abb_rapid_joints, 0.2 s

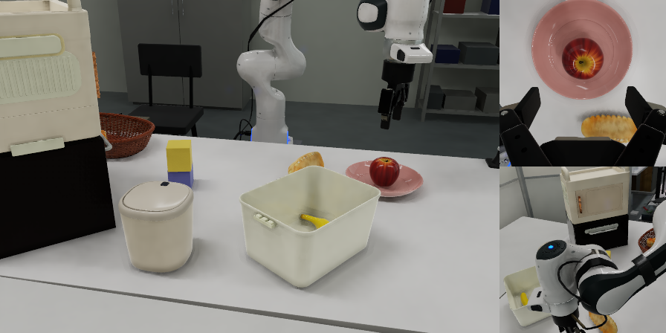R joints 27 13 18 -99 -5 111 -25, 460 419 176, 0 -1 -100, 94 -34 0, 88. Camera 1601 358 542, -88 -24 -41, -27 96 0
MoveAbsJ [26.6,12.9,17.6,-99.0,-5.1,111.4,-24.6], vmax, fine, tool0;
g_MoveTo 88.2;

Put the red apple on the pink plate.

Stop;
